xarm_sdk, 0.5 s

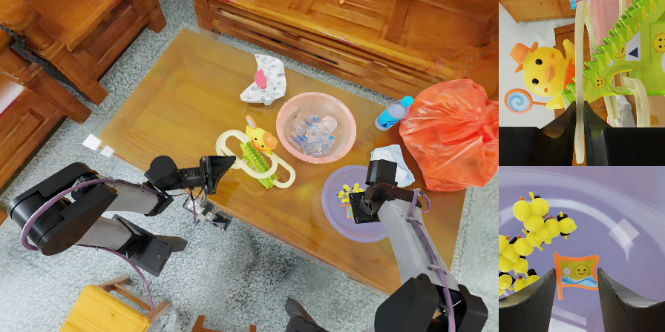R 395 -261 238, 17 -30 -94, -86 -50 1, 41. L 332 143 360, 56 -82 -7, 1 9 -100, 7. Camera 151 -3 986, 29 14 -95, 44 -90 0
right.set_servo_cartesian([395.4, -261.0, 238.3, 179.7, -20.4, -59.7])
right.set_gripper_position(400)
left.set_servo_cartesian([332.2, 142.9, 359.7, -94.0, 3.1, -145.9])
left.set_gripper_position(70)

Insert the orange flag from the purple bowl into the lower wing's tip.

right.set_servo_cartesian([395.8, -260.9, 266.0, 179.8, -20.4, -59.7])
right.set_gripper_position(337)
left.set_servo_cartesian([333.7, 143.3, 359.3, -94.1, 2.7, -145.5])
left.set_gripper_position(420)
